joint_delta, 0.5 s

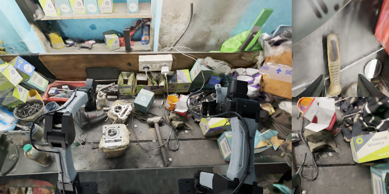R joints -13 77 98 -83 -7 -10, 276 -352 306, 49 1 -87, -1 -100 -1, 98. L joints -7 121 95 -49 -14 -108, 462 293 55, 26 21 -94, 94 18 30, 37. Camera -98 -24 965, 57 -3 -82, -3 -100 1

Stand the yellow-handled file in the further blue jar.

L507544491528499508499
